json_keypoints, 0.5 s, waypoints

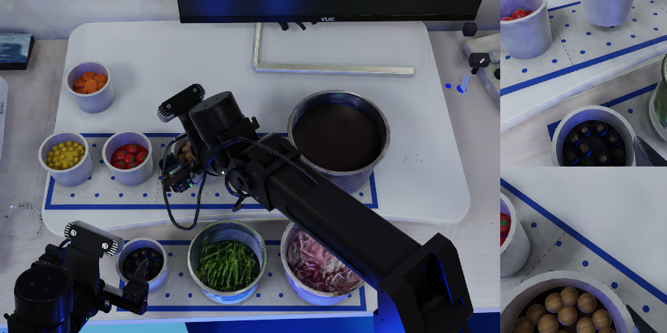R 483 72 78, 55 43 -71, 61 -79 -1, 78. L 313 182 59, 80 -32 -50, -37 -93 1, 87. Camera -2 -2 857, 50 -2 -86, -2 -100 1
{"right": {"points": [416.4, 19.5, 163.2, 452.9, 110.2, 78.1, 512.5, 32.9, 77.3]}, "left": {"points": [216.3, 221.5, 118.8, 292.6, 132.7, 59.1, 332.4, 232.3, 58.2]}}

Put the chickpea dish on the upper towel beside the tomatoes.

{"right": {"points": [430.7, 33.1, 135.8, 462.5, 127.1, 49.4, 529.3, 42.6, 49.2]}, "left": {"points": [216.3, 221.6, 118.3, 292.4, 132.4, 58.6, 332.8, 232.3, 58.2]}}
